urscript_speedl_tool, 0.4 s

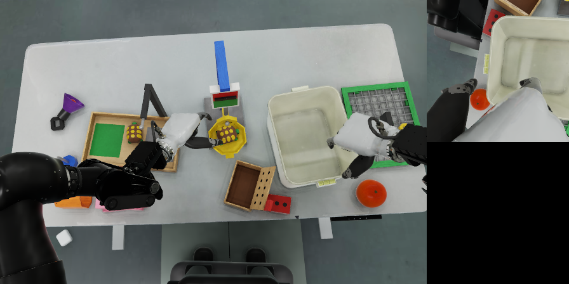R 254 737 179, -9 98 -18, -27 15 95, 60, tips 41 84 228, 50 164 224, 11 109 168, -6 123 161, -22 138 155. L -49 822 271, 68 72 13, -34 16 92, 62, tips -50 82 231, -58 163 227, -16 105 170, 1 120 164, 17 134 159. Camera 869, -5 96 29, 100 5 0

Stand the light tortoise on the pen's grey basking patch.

speedl(in_tool([0.000, 0.000, 0.000, 0.00, 0.00, 0.00]), a=5) # right
rq_move(94) # right
set_thumb([0.000, 0.000, 0.000]) # right
set_index([0.000, 0.000, 0.000]) # right
set_middle([0.000, 0.000, 0.000]) # right
set_ring([0.000, 0.000, 0.000]) # right
set_little([0.000, 0.000, 0.000]) # right
speedl(in_tool([0.003, 0.003, 0.030, -0.14, -0.06, 0.34]), a=5) # left
rq_move(91) # left
set_thumb([0.000, 0.000, 0.000]) # left
set_index([0.000, 0.000, 0.000]) # left
set_middle([0.000, 0.000, 0.000]) # left
set_ring([0.000, 0.000, 0.000]) # left
set_little([0.000, 0.000, 0.000]) # left
